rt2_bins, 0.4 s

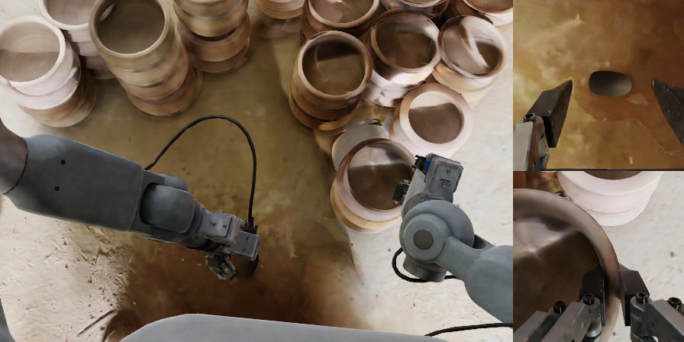R 421 -241 156, 49 -12 -86, -21 -98 2, 12. L 273 55 76, -6 -42 -90, -99 15 0, 66. Camera 100 20 1197, 29 3 -96, 10 -100 0

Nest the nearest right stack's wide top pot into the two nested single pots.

0 127 128 129 130 127 126 160 128 128 128 128 128 128 87
